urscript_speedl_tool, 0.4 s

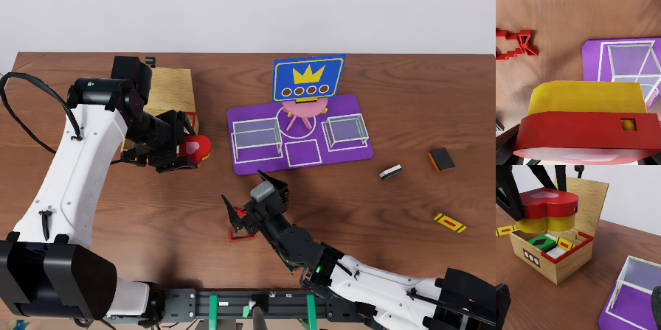R -3 606 175, -58 14 80, 81 0 58, 91. L -118 584 250, 48 88 5, -8 -1 100, 68. Camera 793, 1 94 35, 100 -1 0

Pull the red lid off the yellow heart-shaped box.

speedl(in_tool([0.000, 0.000, 0.000, 0.00, 0.00, 0.00]), a=5) # right
rq_move(8) # right
speedl(in_tool([0.001, -0.002, 0.000, 0.02, -0.01, -0.01]), a=5) # left
rq_move(182) # left
